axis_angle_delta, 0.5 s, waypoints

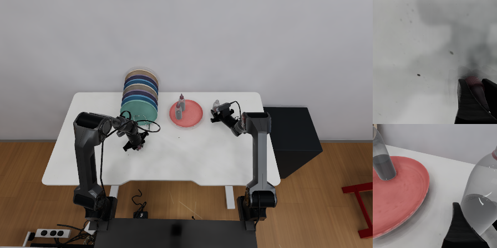R 540 -212 44, 81 43 -41, 47 -88 0, 37. L 315 215 22, 0 0 -100, 67 -75 0, 21. Camera -152 -47 1011, 53 1 -85, 0 -100 -1

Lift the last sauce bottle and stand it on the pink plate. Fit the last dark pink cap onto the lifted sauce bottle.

right position: -5.2 3.2 4.4; rotation: 0.20 0.70 -0.69 0.4; gripper: 0.0
left position: 0.5 -1.4 6.0; rotation: -0.14 -0.30 0.94 3.5; gripper: 0.0
